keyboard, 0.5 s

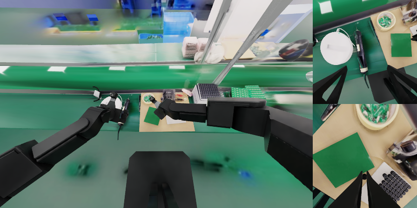R 29 600 281, -12 96 25, 68 -11 73, 9. L -212 506 237, 13 87 47, 96 0 -27, 99. Base. Camera 632, 0 87 50, 100 0 0

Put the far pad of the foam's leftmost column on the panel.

R> f1 w1 x1
